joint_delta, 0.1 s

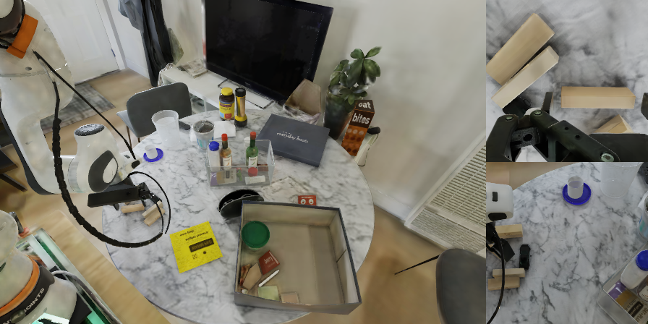R joints 28 23 -6 -161 -15 187 -11, 301 145 24, 0 0 -100, -74 67 0, 88. Camera 135 -456 736, 58 41 -70, 59 -81 1

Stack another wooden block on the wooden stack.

R499518500511500506500501
